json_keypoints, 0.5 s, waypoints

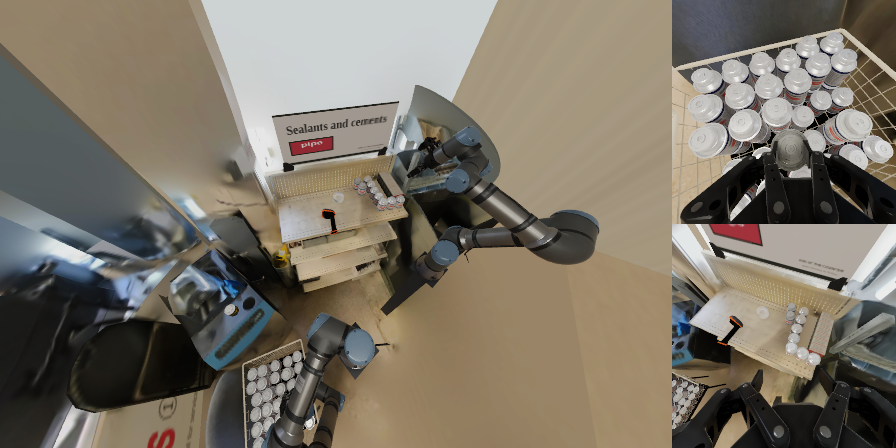R 366 -428 427, 49 -1 -87, -3 -100 0, 87. L 61 757 -521, 31 35 -89, 75 -66 0, 42. Camera 31 403 1072, 44 -39 -81, -66 -76 0
{"right": {"points": [307.1, -426.4, 531.1, 367.8, -374.3, 426.9, 364.8, -481.4, 426.7]}, "left": {"points": [24.4, 715.4, -414.3, 84.4, 737.1, -520.5, 37.9, 777.7, -520.6]}}

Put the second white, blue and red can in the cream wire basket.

{"right": {"points": [307.1, -426.4, 531.1, 367.8, -374.3, 426.9, 364.8, -481.4, 426.6]}, "left": {"points": [24.7, 715.4, -436.2, 79.0, 742.1, -542.5, 43.8, 772.7, -542.5]}}
